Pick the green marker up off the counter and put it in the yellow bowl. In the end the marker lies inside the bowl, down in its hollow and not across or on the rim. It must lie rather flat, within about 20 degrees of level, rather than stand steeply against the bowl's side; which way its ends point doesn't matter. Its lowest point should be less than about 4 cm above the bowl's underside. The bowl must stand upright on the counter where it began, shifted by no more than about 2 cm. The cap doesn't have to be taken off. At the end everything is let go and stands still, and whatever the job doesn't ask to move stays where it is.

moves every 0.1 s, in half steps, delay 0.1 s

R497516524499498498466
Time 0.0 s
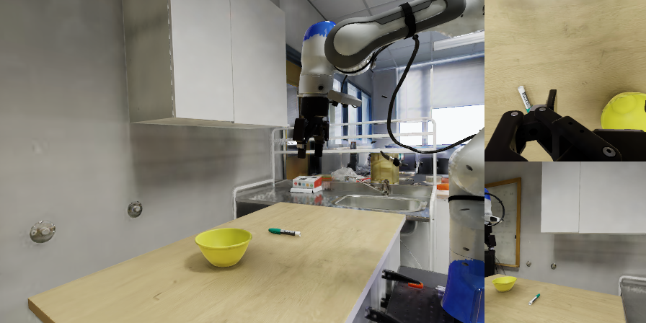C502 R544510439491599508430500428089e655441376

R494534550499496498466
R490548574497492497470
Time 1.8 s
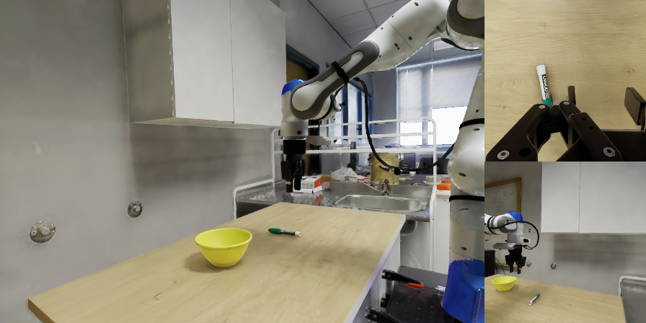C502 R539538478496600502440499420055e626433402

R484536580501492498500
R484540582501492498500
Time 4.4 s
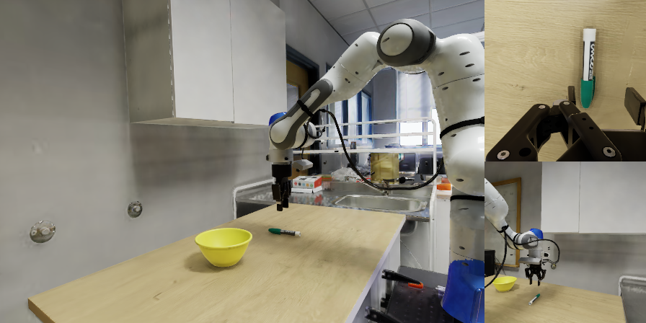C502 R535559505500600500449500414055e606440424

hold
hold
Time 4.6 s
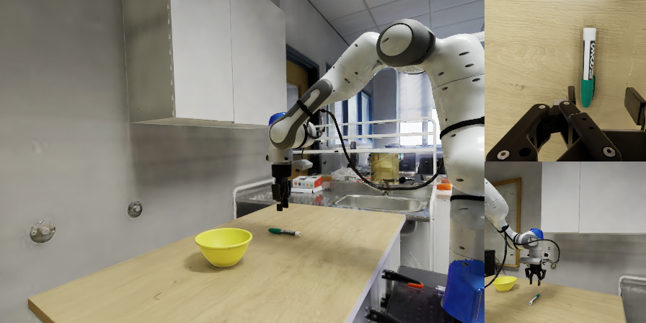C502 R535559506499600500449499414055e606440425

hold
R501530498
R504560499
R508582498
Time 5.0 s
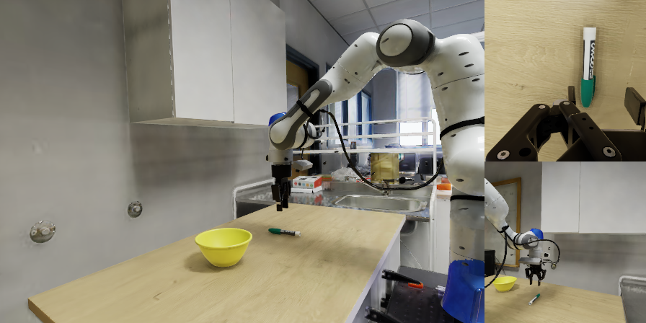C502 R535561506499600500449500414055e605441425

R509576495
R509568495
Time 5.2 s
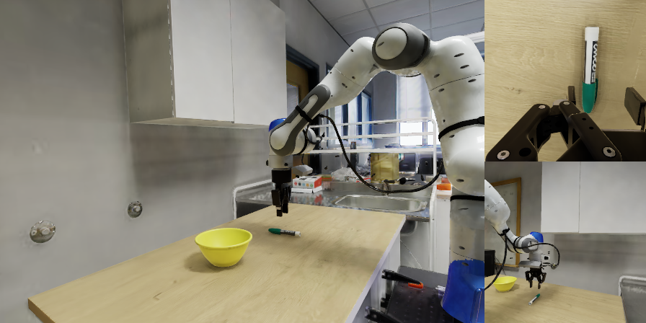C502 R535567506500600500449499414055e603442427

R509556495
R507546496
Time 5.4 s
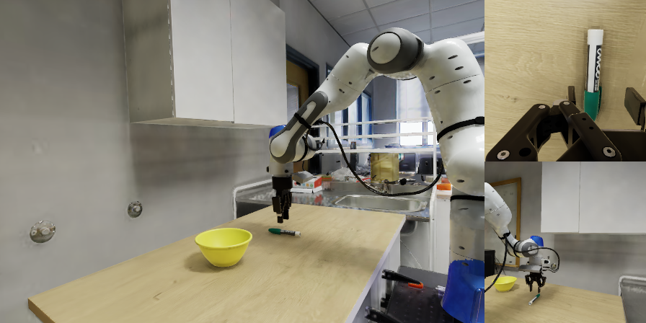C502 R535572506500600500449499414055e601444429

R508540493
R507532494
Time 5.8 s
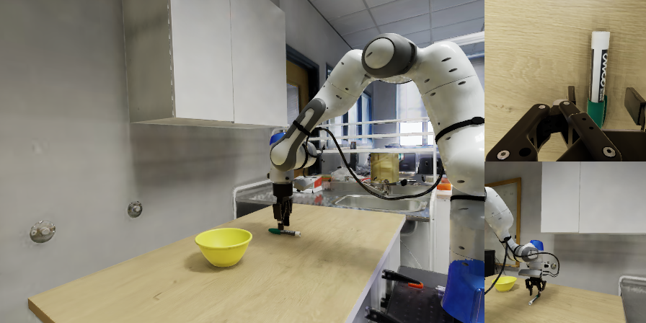C502 R536577506500600500449500414055e599445431

R506522492
R506522492
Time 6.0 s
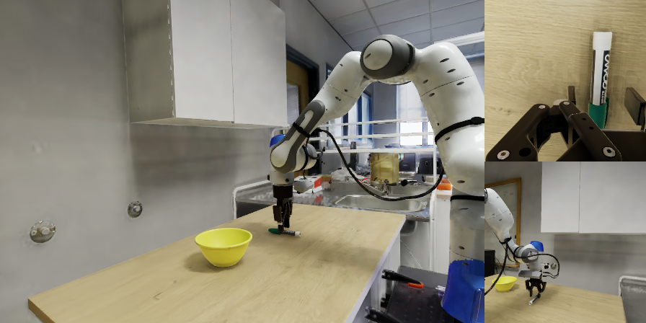C502 R536579506500600500449500414055e599446432

R506522492
R506516492
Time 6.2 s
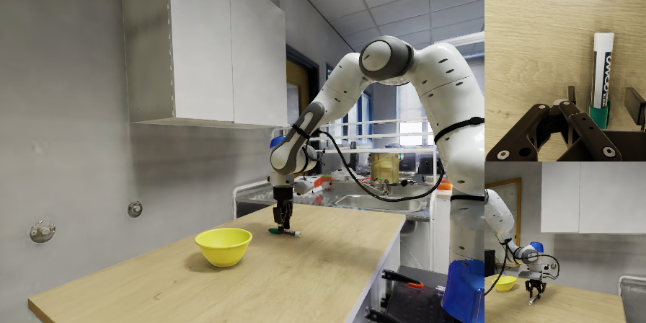C502 R536580506500600500449500414055e598446432

R506510492
R506504492
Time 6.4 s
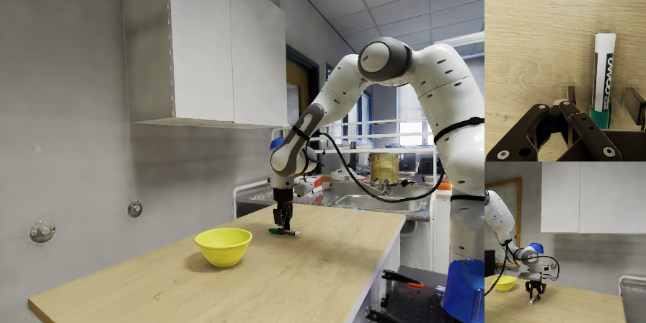C502 R536581506500600500449500414055e598447433

R506500492
R504500493
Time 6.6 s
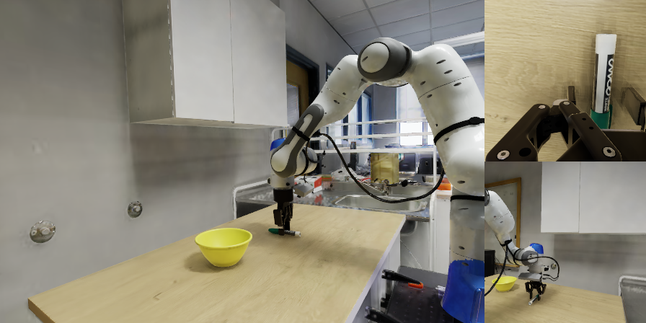C502 R536582506500600500449500414055e598447433

R504498493
R502496493
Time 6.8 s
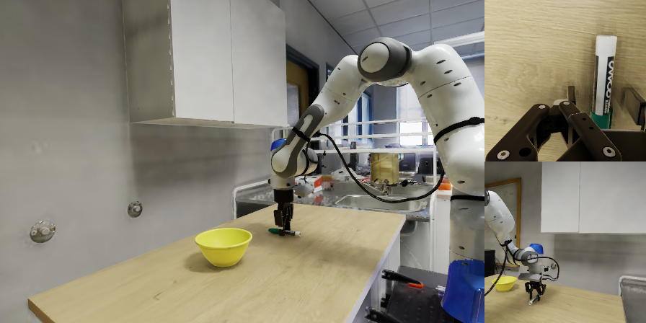C502 R536582506500600500449500414055e598447433

R501494496
R501494496
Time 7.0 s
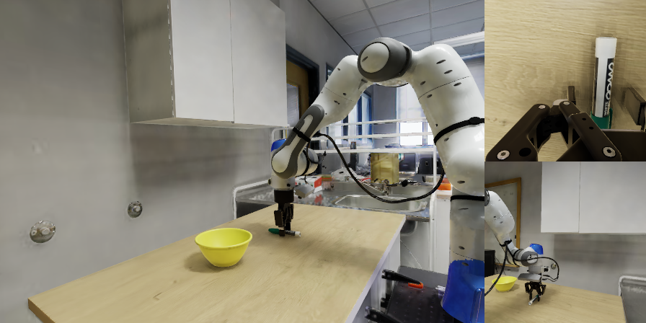C502 R536582506500600500449500414055e598447433

R501492496
R501494498
R501496498
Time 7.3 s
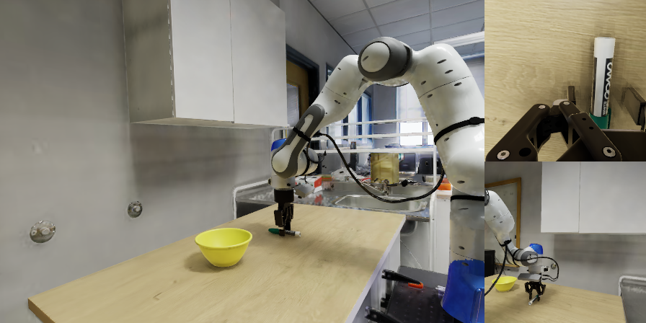C502 R536582505499600500449500414055e598446433

hold
hold
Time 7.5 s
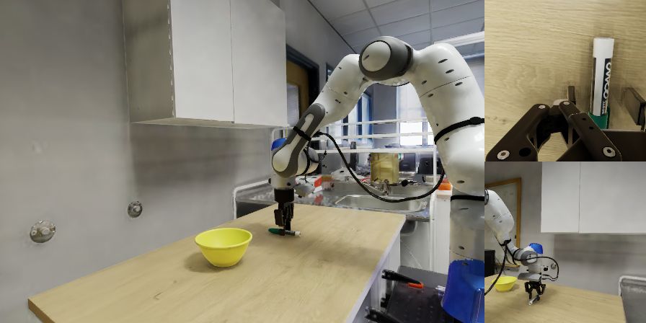C502 R536581505499600500449499414055e598446432

hold
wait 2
R500500500499500498460
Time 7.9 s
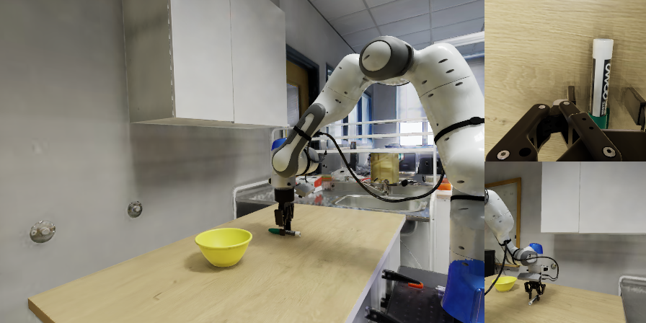C502 R537582505499600500449499414055e598446432

R498500501499500498460
R500500500499500498460
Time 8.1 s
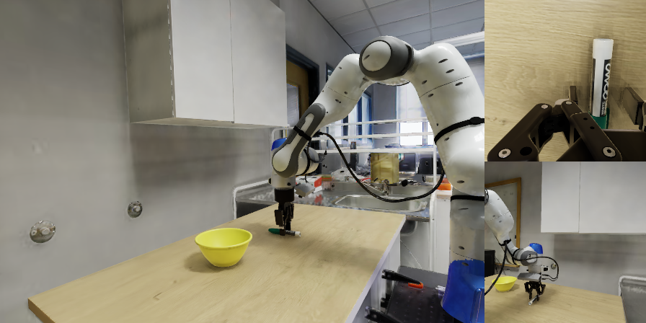C502 R537582505499600500449499414042e598446432

R500500500499500498460
R501500502499500498467
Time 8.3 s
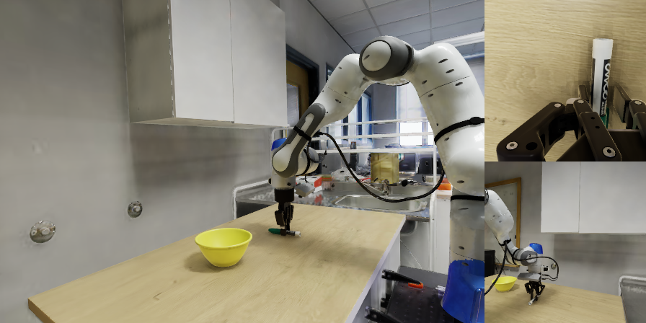C502 R537582505499600500449499414023e598446432

R501500502499500498477
R501500502499500498484
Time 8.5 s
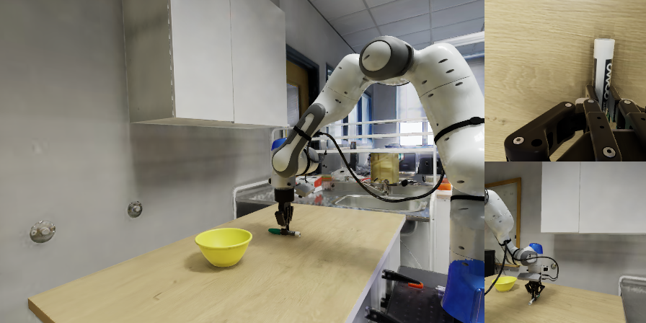C502 R537582505499600500449499414017e598446432

R501500502499500498484
R501500502499500498484
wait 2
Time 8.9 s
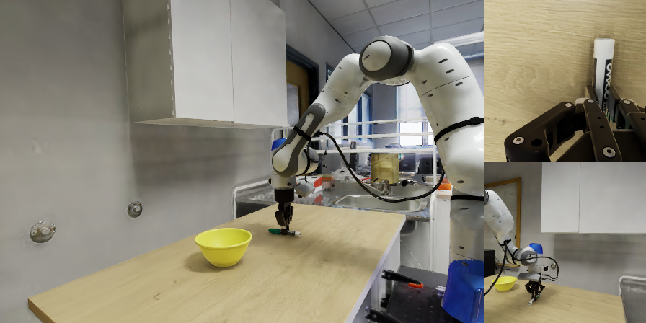C502 R537582505499600500449499414017e598446432

hold
hold
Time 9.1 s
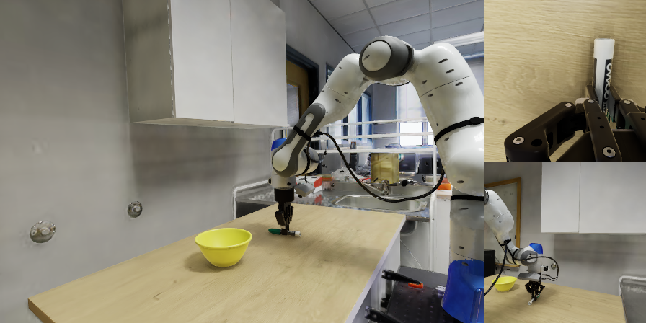C502 R537581505500600499449499414016e598446432

R487464491
R475424478
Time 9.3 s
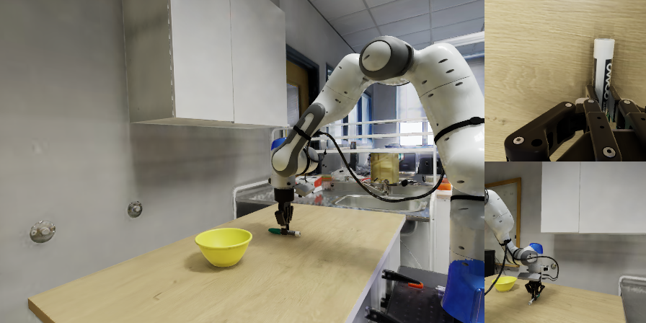C502 R536581505500600499449499414016e599446432

R451404454
R434394430
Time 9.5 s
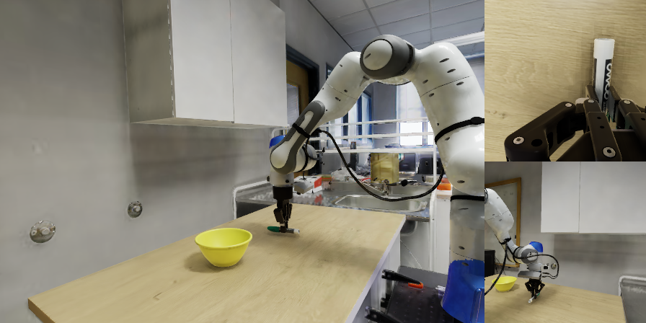C502 R534575504500600499449499414016e599445430

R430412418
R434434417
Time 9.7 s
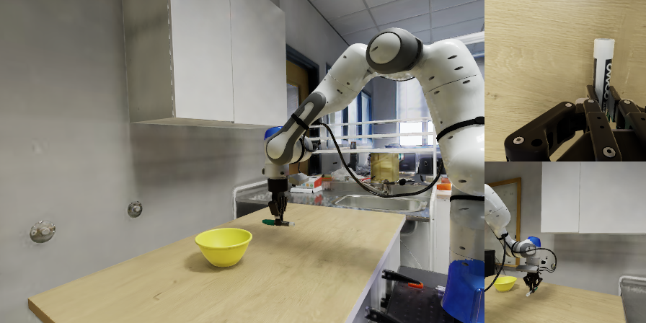C502 R527568498500600499450499414016e601443426

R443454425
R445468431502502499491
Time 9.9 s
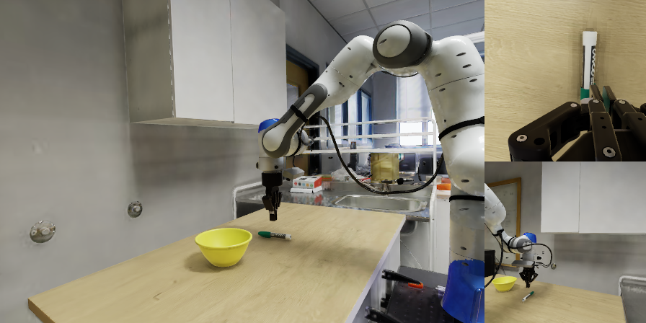C502 R522563492500600499450499414000e601441423

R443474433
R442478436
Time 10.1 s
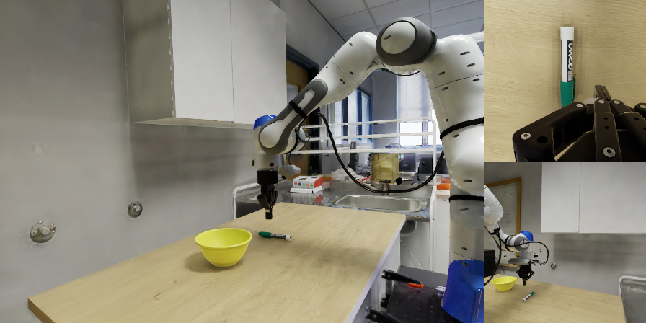C502 R518561487500600499450499413000e601441422

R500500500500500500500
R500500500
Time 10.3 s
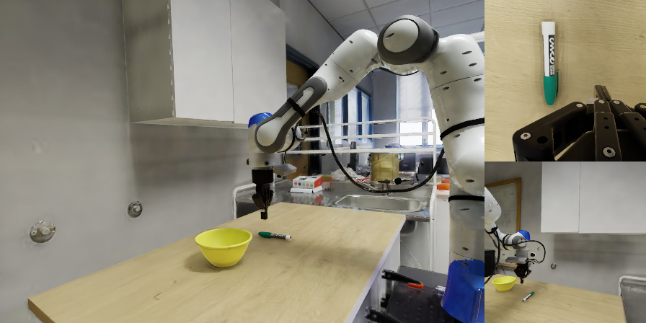C502 R514560483500600499450499413000e601441421

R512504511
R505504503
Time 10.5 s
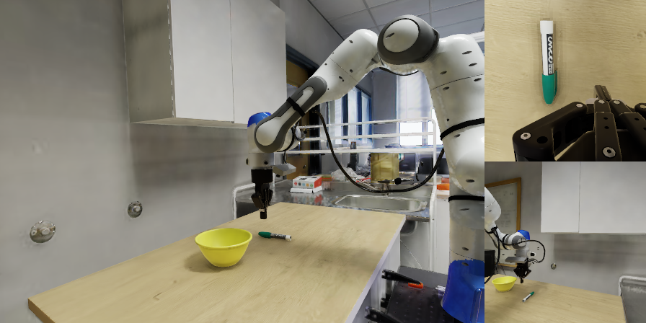C502 R515560485500600499449499414000e600441421

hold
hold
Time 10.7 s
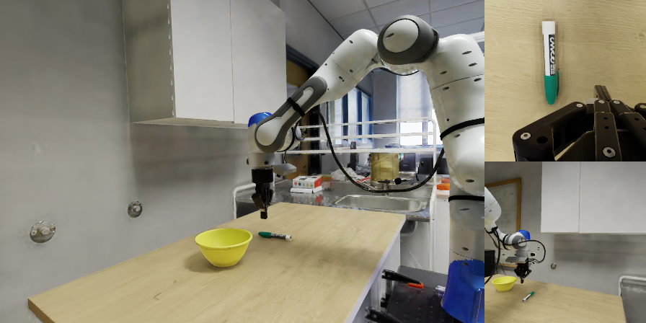C502 R515560485500600499449499414000e601441421

R519498515500498500540
R532492530500498500540
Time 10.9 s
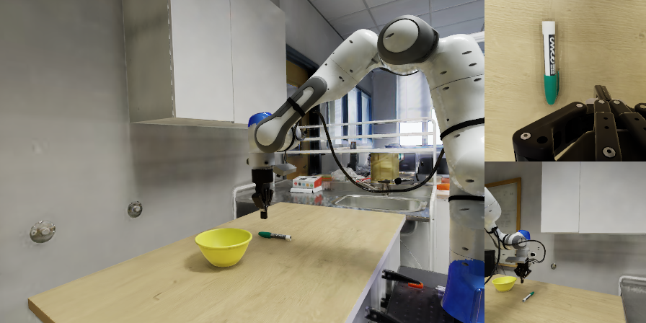C502 R515560485500600499449499414002e601441421

R543488540500498500540
R537488535500500500540
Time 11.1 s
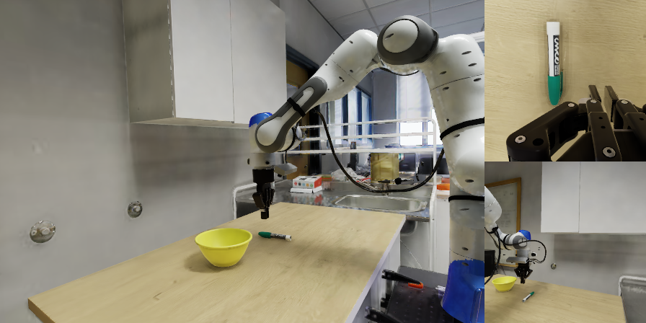C502 R518560488500600499450500413021e601441422

R533488528500500500533
R527488521500500500524
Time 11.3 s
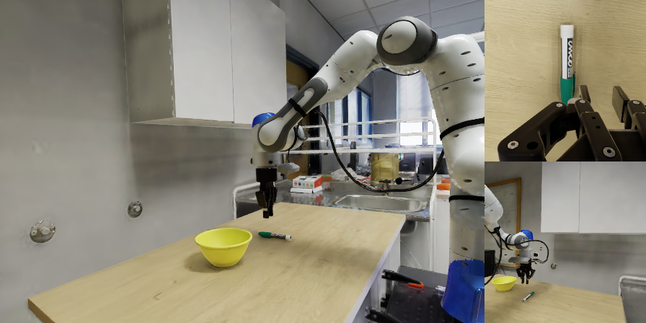C502 R520560491500600499450500414039e602441422

R526490517501498502516
R523490516501498502507
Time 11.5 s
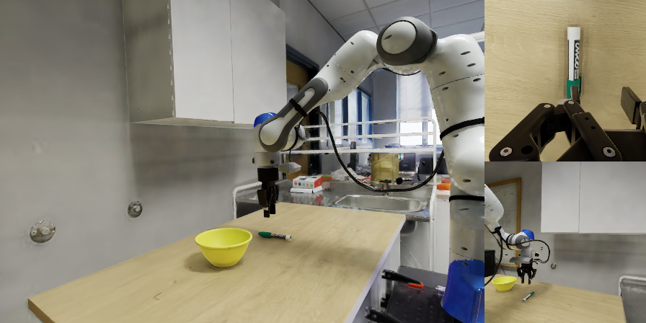C502 R522560492501600499450500413055e602441422

R523490514
R520492513
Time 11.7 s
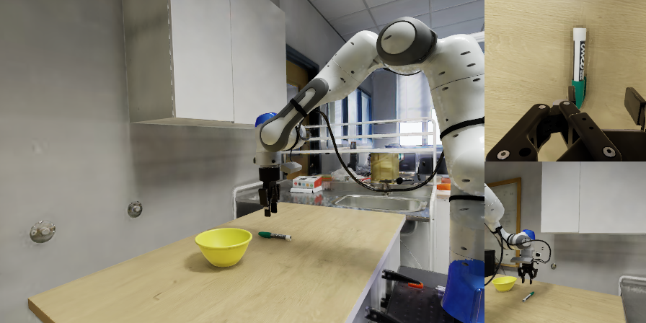C502 R523560494501600499450500413055e602441423

R520492513
R522492510
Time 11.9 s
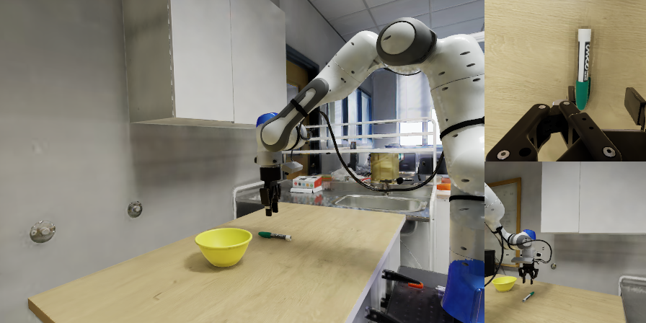C502 R524560495501600500450500413055e603441423

R517492508
R513492502
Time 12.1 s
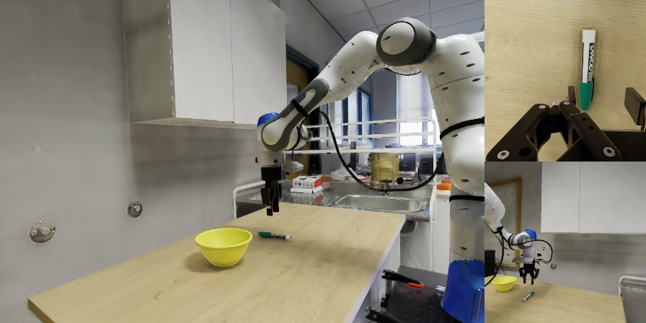C502 R525560496501600500450500413055e603441423

R510492499
R508492498
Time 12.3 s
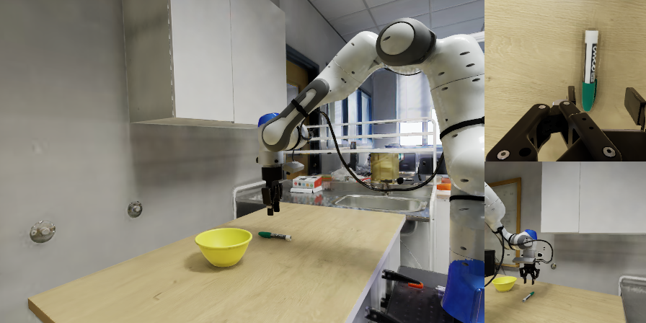C502 R525560496501600500450500413055e603441423

R507492496
R507492496
R507492496
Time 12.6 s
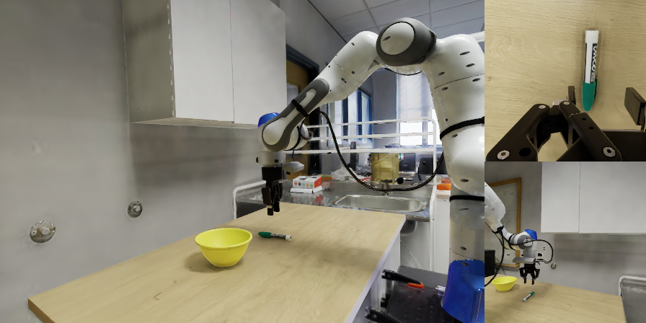C502 R525560496501600500451500413055e603441423

R507496496
R505498496
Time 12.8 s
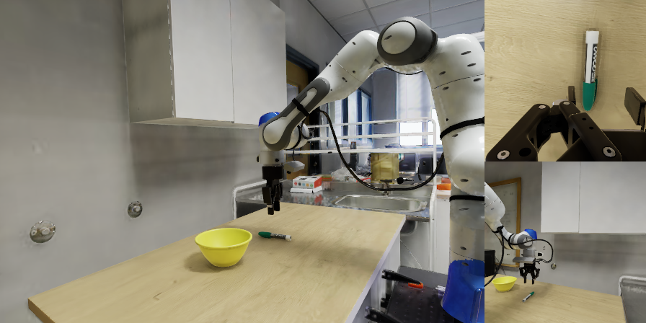C502 R526559496500600500451500413055e604440423

hold
hold
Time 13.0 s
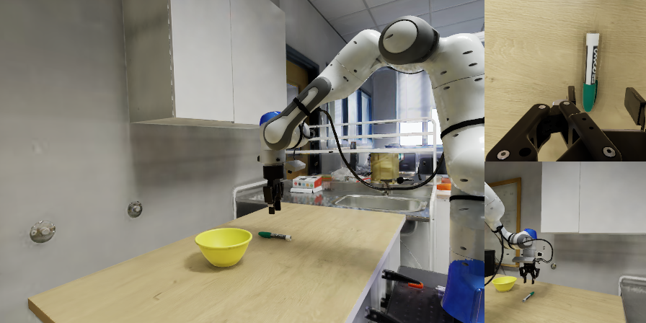C502 R527559496500600500451500413055e604440422

R496502499
R496502499
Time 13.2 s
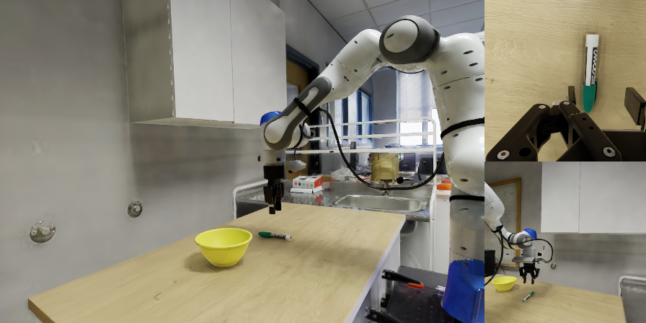C502 R527559496500600500451500413055e604440422

R496502501
R496502501
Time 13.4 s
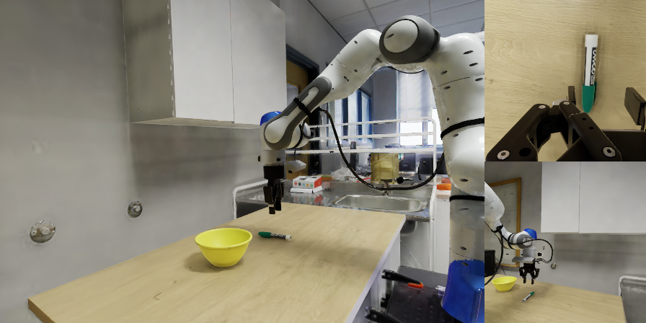C502 R526559496500600499450499413055e604440422

R496502501
R496502501
R496502501
R497502503
R496532501
R496562501
R495584504
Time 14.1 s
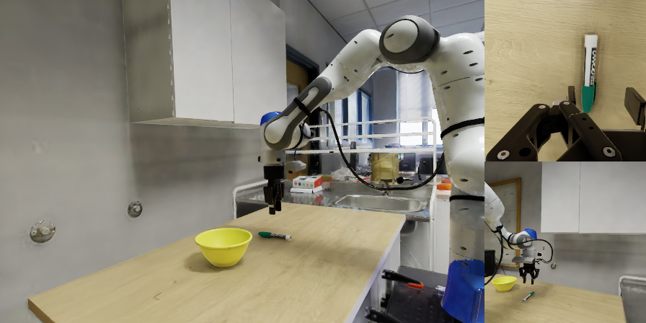C502 R527560495500600499450499413055e604440423

R493580504
R492574507
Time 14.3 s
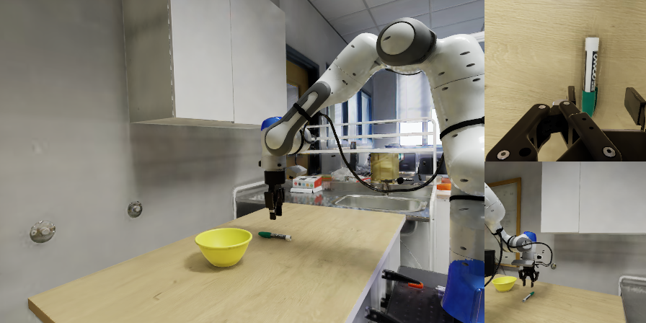C502 R527567495500600499450499413055e602441424

R492562507
R492554507
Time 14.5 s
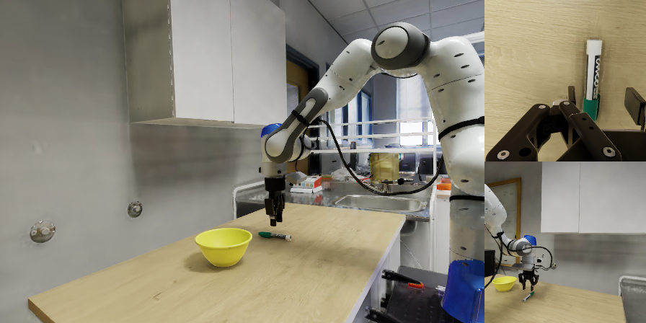C502 R527571495500600499450499413055e600443426

R492548507
R492542507
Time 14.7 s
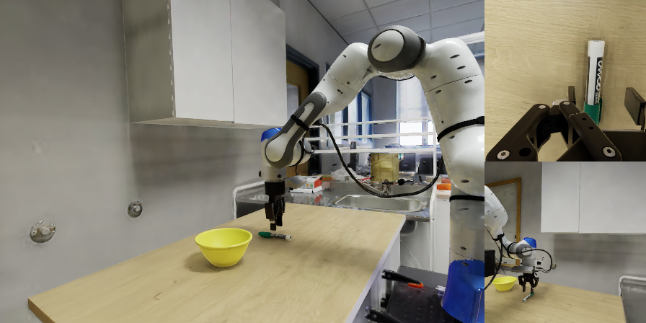C502 R527575495500600499450499413055e599444427

R492536507
R491532505
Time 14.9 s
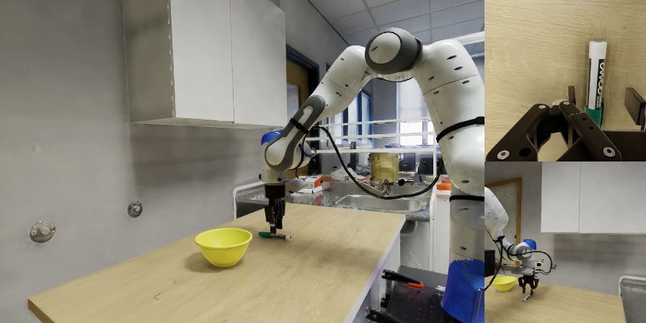C502 R527577495500600499450499413055e598444428

R493528504
R493528504
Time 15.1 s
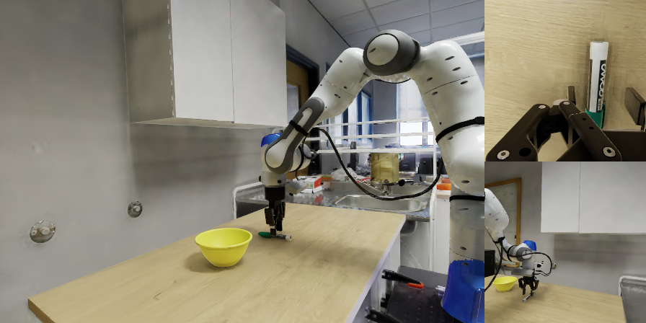C502 R527578495500600499450499413055e597445428

R493528504
R493524504
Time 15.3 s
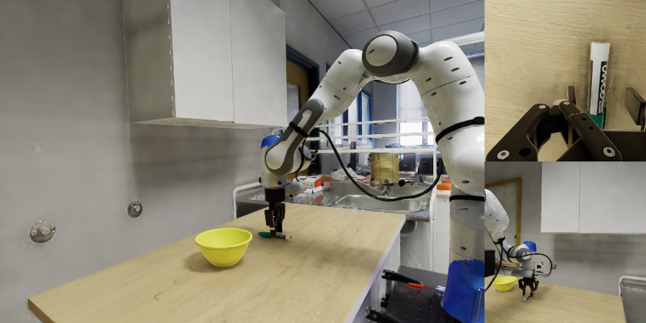C502 R527580495500600499450499413055e597445429

R493518504
R493514504
